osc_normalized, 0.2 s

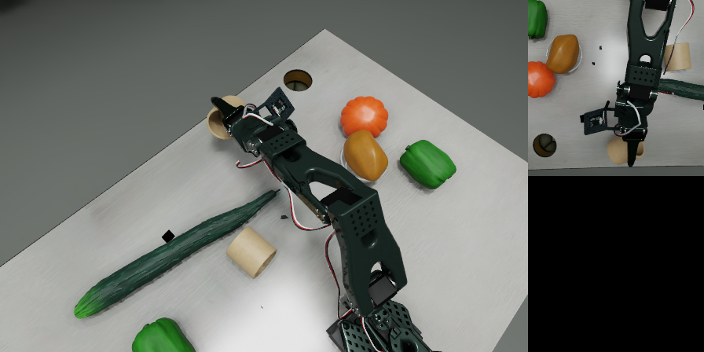R 365 -41 72, 70 -7 -71, -72 -9 -69, 63. Camera 74 139 553, 34 -30 -89, -64 -77 2

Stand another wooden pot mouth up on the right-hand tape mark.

[-0.005, -0.042, 0.007, 0.148, -0.003, -0.176, -0.02]
